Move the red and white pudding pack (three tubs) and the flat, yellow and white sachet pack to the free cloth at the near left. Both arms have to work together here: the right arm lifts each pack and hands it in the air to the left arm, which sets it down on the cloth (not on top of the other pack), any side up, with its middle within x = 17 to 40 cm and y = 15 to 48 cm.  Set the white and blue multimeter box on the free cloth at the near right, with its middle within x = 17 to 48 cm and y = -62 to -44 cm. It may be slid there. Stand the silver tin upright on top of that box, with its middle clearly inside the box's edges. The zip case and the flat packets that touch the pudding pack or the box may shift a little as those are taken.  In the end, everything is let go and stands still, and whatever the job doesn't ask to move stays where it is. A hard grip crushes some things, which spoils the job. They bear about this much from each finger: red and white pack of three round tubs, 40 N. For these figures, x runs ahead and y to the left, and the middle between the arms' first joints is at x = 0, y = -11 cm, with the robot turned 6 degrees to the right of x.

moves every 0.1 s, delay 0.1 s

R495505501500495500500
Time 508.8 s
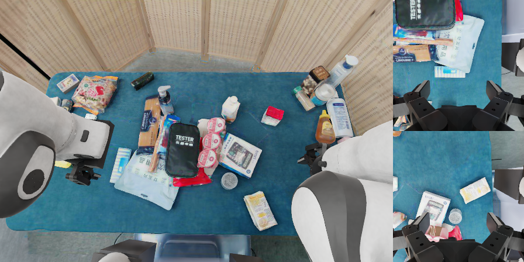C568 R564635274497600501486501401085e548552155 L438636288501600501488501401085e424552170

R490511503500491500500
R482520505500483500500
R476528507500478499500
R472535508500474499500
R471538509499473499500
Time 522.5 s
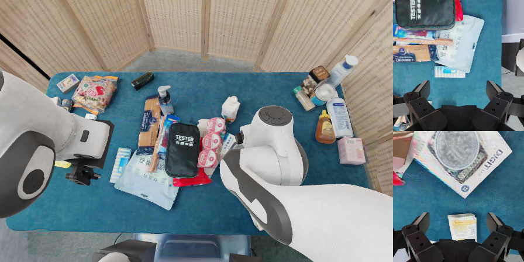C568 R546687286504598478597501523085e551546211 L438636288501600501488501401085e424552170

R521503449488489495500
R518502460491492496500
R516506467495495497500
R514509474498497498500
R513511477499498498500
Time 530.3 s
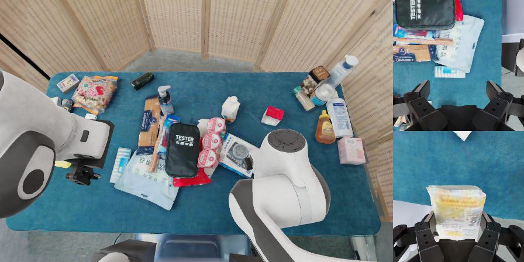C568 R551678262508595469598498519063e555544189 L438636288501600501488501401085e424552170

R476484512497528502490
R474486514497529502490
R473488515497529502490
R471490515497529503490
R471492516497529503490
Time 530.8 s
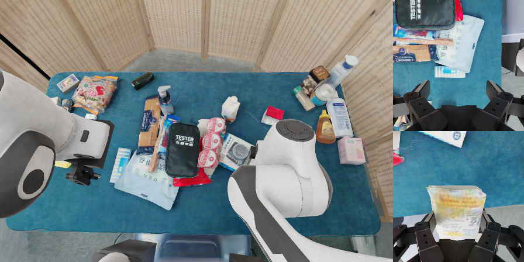C568 R545675266498595469599498487063e555544189 L438636288501600501488501401085e424552170

R470493517497529503490
R470494518497529503490
R470495520497529502490
R470495521498529502490
R469496522498529502490
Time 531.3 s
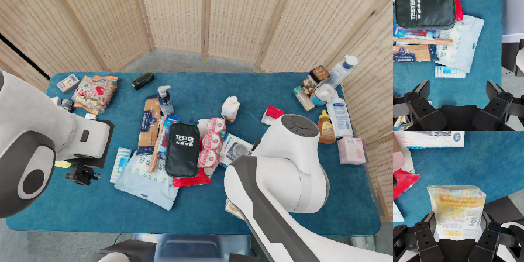C568 R536672269486595471588499453063e554544189 L438636288501600501488501401085e424552170

R469496522499529503490
R469496522499529503490
R469496522499528503490
R468496522499528503490
R468495522499528503490
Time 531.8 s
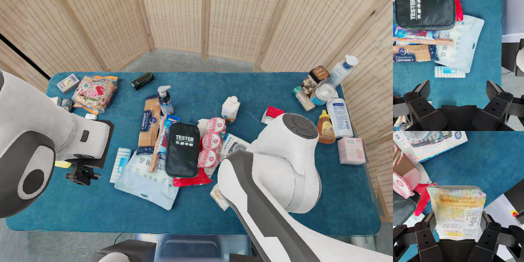C568 R527670275476595479563499422063e553544190 L438636288501600501488501401085e424552170

R467495521499529503490 L508502504499503497500
R468495521499529503490 L516503508498505494500
R468496520499528502490 L529506516496510490500
R469496519500528502490 L539508523495513486500
R475498515500521502490 L533507523495511488500
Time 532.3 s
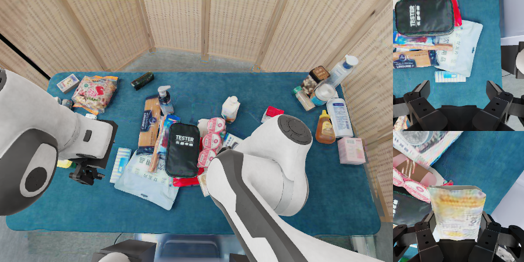C568 R518669281470595490531500405063e552544189 L442636289506600499484500401085e424551172

R476498514500520503490 L535508527495512487500
R476498514499522503490 L538509529495513486500
R480499512499518503490 L532507526496511488500
R478498513500519503490 L534508528495512487500
R476498514500521503490 L537508529495513486500
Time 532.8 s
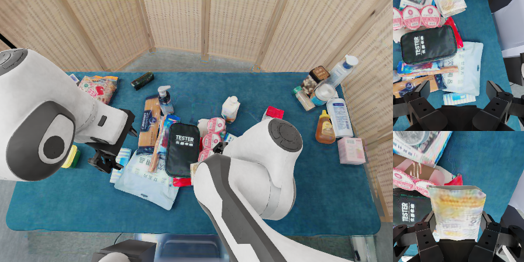C568 R512667285468595498506500400063e551544189 L455638294520598492470498405085e422547185

R478499512500518503490 L531507526496511488500
R476499513500520502490 L534509526495512487500
R474499514499523502490 L538511527494513486500
R479500512499518502490 L530509522495511488500
R477499513499519503490 L530516518495510490500
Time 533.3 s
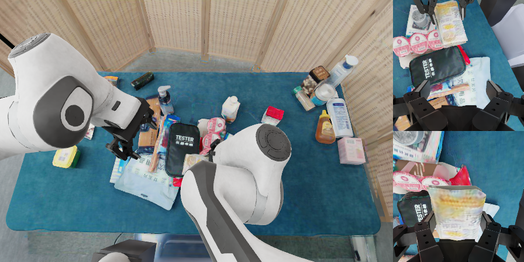C568 R506666288469595506484501401063e550544189 L465641300532594485458499409085e423544198

R478499514500519503490 L530520514495510491500
R479499514500518503490 L527519510496508492500
R480500512500515503490 L523521507497506494500
R482500511499513503490 L518521505498504496500
R484500511499511503490 L515520504500502497500
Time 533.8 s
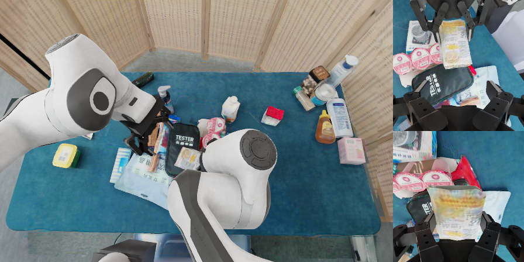C568 R501665291471595514462502408063e548544189 L476648303538589476449499414085e427544210

R486500510499509502490 L513518505
R487500511499507502490 L511516504
R489500511499506502490 L509515502
R490500511500505502490 L508514501
R490500512500505502490 L508514501
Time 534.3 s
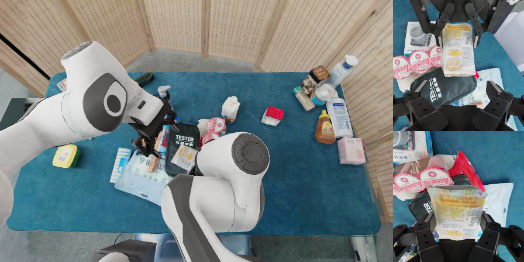C568 R498665292471594516453501412063e547544189 L479652304539589475448498414085e429544214

R490501511500505501490 L509514501
R490501511499504501490 L508513501
R492501510 L507511501
R493501510 L506509502
R495501511 L505507502
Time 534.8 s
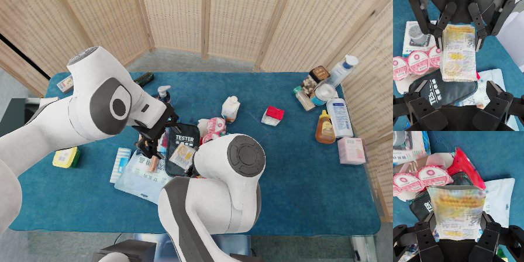C568 R497665292472594518448501414063e547544190 L480655303539589475448498414085e429544215

R495501511 L505506502
R495501511 L505506502
R495501510 L504506502
R494501510 L504506502
R495501509 L504505502
R496501508 L503504502
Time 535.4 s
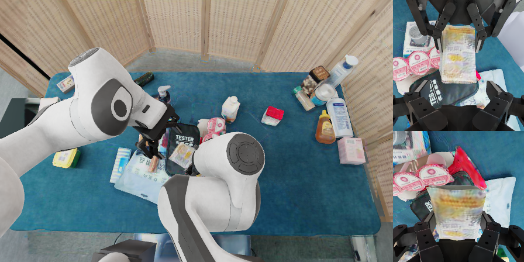C568 R496665293471594518448500415063e546544190 L481655303540588475448499414085e430544215

R496501507 L503504502
R497500506 L503504502
R497500506 L503504502
R497500506 L503504502
R497500506 L503504502
R496500506 L502503501
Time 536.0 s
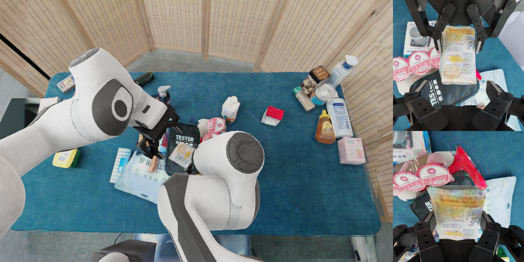C568 R496665293471594518448500415063e546544191 L481656303540588476448500414085e430544215

R496500505 L501502500
R497500505
R498501504
R498501504
R498501503
R498500503
R498500503
R498500503
R498500503
R498500504
R498500503 L503503497
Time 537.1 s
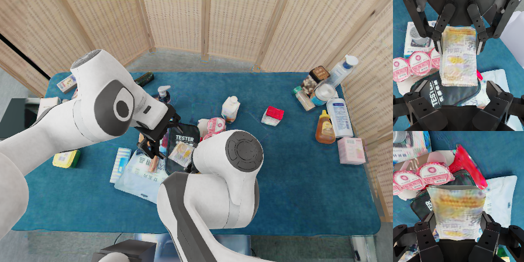C568 R496665294471594518448500415063e546544192 L481656304540588476448500415085e430544216

R498501502 L506507495
R499501501 L509512493
L510517493
L510519494
L508519495
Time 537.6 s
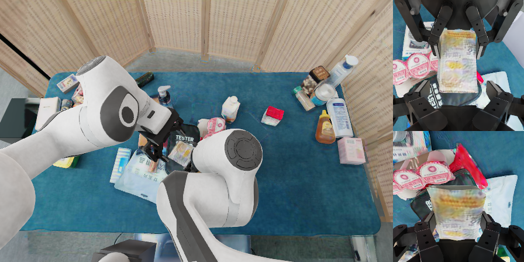C568 R496665294471594518448500415063e546544192 L483659302540588476448501414085e430544216

L507517497
L504512499
L504509500
L504508500
L505509500
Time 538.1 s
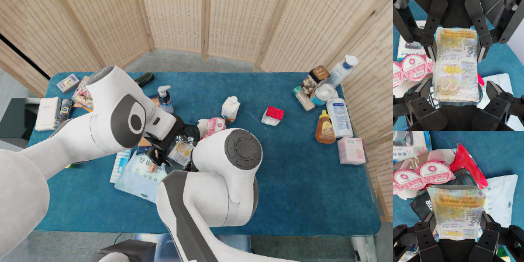C568 R495665295471594518448500415063e546544192 L485664300540588476448500414085e432545218

L505510499
L505510499
L504508500
L503506501
L502504502499501500460
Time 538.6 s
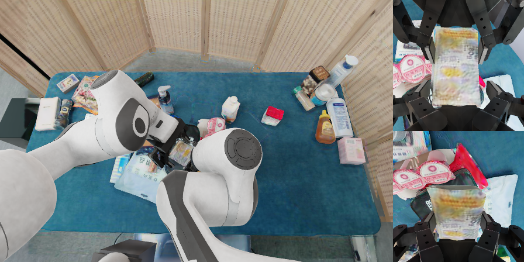C568 R495665295471594518448500415063e546544193 L487667299540588476448501414085e433545219

L502502502499501500460
L502502502499500500460
R501498501 L502502500498501500460
R500497501 L501502499498500500460
R500497501 L501502499498500500460
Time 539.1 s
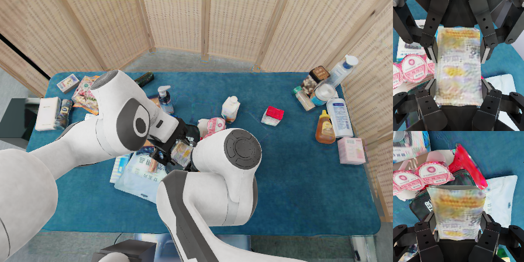C568 R495666294471594517448499415063e546544193 L487667300541588477448502414065e433545219

R500497501 L501503499498500500460
R500497501 L501503499
R500497501 L501503499
R500497501 L501503499
R500497501 L501503499
R500497501 L501503499
R500497501 L501503499
R500497501 L501502499
R500497501 L501502499
R500497501 L501502499
R500497501 L501502499
R499497501 L501503499
R499497501 L501503498
R499497501501500500522 L501503498
R499497501501500500522 L500503498
R499497501501500500522 L500503498
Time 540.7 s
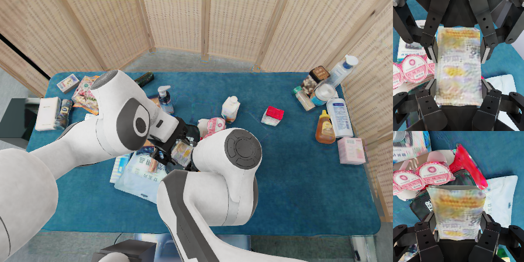C568 R496666295471594517448500415066e546544193 L487667300541588477448502414064e433545219

R499498500500500500515 L500502499
R501505495499500500507
R503511492 L501494502
R503513491497500499500 L502491503
R503514491497500499500 L502490504
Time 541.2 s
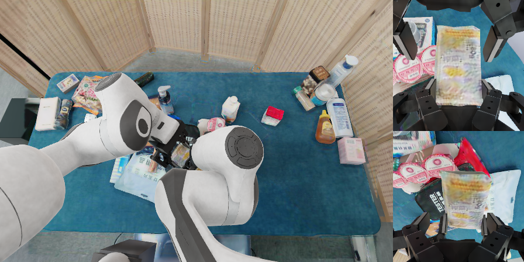C568 R495662297470593520448502415085e546544191 L487670299540588474448498414064e434545221

R503514491497500499500 L502490504
R503514491497500499500 L502490504
R503514491497500499500 L502490504
R503514491497500499500 L502490504
R506500489497500499500 L502490503
R509486488 L501491502
R515475488496503502488 L487493504501499500490
R522467488496506504488 L472495506500497500490
